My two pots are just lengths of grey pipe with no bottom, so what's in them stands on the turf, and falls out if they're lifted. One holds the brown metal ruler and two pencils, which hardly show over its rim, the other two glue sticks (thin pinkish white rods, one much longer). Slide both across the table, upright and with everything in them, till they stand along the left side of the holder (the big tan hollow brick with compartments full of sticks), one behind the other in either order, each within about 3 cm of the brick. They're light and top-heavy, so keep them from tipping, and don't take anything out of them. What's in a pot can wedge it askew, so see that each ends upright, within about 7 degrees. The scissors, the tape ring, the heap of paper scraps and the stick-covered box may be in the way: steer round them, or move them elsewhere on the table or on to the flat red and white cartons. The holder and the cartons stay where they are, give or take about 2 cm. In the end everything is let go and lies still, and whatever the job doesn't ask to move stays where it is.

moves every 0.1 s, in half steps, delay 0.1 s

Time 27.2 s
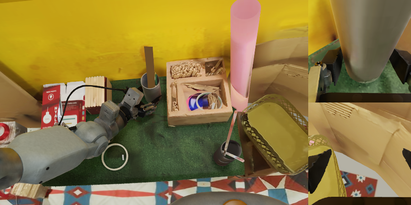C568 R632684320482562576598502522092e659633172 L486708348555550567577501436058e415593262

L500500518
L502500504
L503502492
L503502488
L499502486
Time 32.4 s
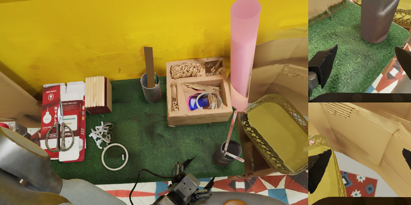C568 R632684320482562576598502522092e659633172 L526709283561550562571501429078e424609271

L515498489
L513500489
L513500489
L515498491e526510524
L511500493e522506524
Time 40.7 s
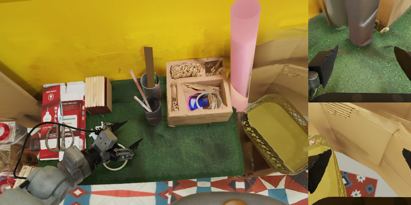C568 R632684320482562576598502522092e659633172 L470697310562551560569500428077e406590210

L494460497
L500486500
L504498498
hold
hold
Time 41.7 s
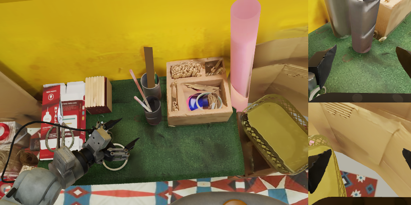C568 R632684320482562576598502522092e659633172 L469690310562550561569501428080e408592198

hold
hold
hold
hold
hold
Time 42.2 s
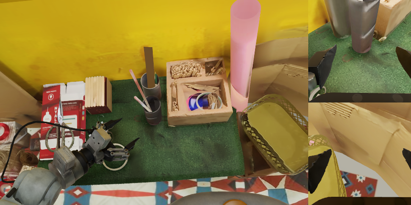C568 R632684320482562576598502522092e659633172 L469690309562550560569501428080e408592198

hold
hold
hold
hold
hold
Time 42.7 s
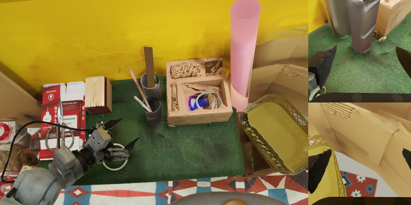C568 R632684320482562576598502522092e659633172 L469690309562550560569501428080e408592198

done
